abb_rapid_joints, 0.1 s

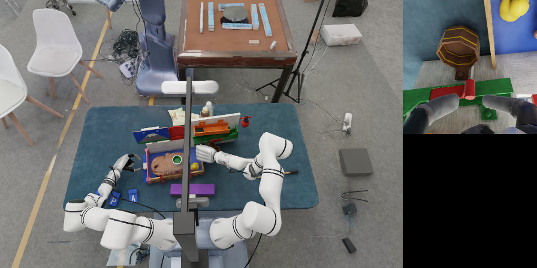R joints 78 -72 -15 -101 -72 56 -69, 425 -70 177, 60 -12 -79, 10 99 -8, 26, tips 2 97 122, -13 120 150, -15 79 83, -30 81 74, -49 81 77. L joints -18 -90 -19 -54 106 46 -55, 407 307 69, 13 -91 -39, 99 15 -3, 46, tips 6 88 128, 26 128 147, 27 71 84, 38 80 72, 51 86 60. Camera -151 -24 1290, 52 -2 -85, -4 -100 0
T_ROB_R: MoveAbsJ [77.8,-71.7,-15.0,-101.0,-71.9,55.8,-69.1], vmax, fine, tool0;
T_ROB_R: g_MoveTo 26.1;
T_ROB_R: Set_thumb [1.9,96.6,122.4];
T_ROB_R: Set_index [-12.5,120.4,150.4];
T_ROB_R: Set_middle [-14.5,78.8,83.1];
T_ROB_R: Set_ring [-30.3,81.0,74.0];
T_ROB_R: Set_little [-49.2,80.9,76.8];
T_ROB_L: MoveAbsJ [-17.6,-89.6,-19.4,-53.8,106.4,46.2,-54.8], vmax, fine, tool0;
T_ROB_L: g_MoveTo 46.0;
T_ROB_L: Set_thumb [6.1,87.5,128.5];
T_ROB_L: Set_index [26.4,128.1,147.0];
T_ROB_L: Set_middle [27.4,71.3,84.3];
T_ROB_L: Set_ring [38.0,79.5,71.9];
T_ROB_L: Set_little [51.2,85.9,59.6];

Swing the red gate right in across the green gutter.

T_ROB_R: MoveAbsJ [77.8,-73.3,-15.6,-96.8,-73.7,55.8,-69.4], vmax, fine, tool0;
T_ROB_R: Set_thumb [2.0,96.8,122.0];
T_ROB_R: Set_index [-12.5,119.9,150.3];
T_ROB_R: Set_ring [-30.3,80.9,74.1];
T_ROB_R: Set_little [-49.3,80.9,76.9];
T_ROB_L: g_MoveTo 53.2;
T_ROB_L: Set_index [26.4,127.9,147.0];
T_ROB_L: Set_middle [27.3,71.3,84.2];
T_ROB_L: Set_ring [38.0,79.5,72.0];
